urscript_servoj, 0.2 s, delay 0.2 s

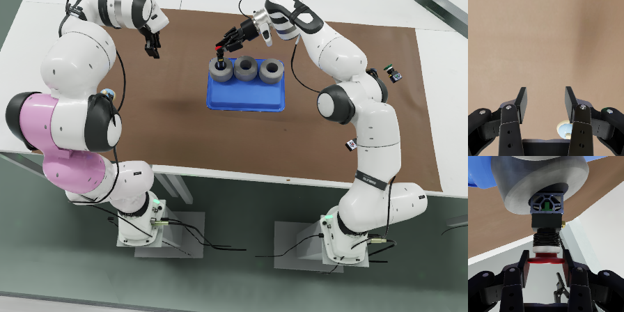R joints 16 55 17 -57 56 105 98, 603 141 144, -38 83 -41, -90 -21 39, 40. L joints 12 -9 -21 -119 -4 111 83, 513 362 212, -1 0 -100, -100 -7 1, 47. Camera -214 19 1117, 35 2 -94, 9 -100 1
servoj([0.2810, 0.9678, 0.2930, -0.9954, 0.9701, 1.8256, 1.7159]) # right
rq_move(137) # right
servoj([0.2173, -0.1587, -0.3723, -2.0788, -0.0625, 1.9439, 1.4422]) # left
rq_move(118) # left

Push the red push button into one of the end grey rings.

servoj([0.2595, 0.8129, 0.3169, -1.2546, 1.0078, 1.9929, 1.4257]) # right
rq_move(255) # right
rq_move(117) # left
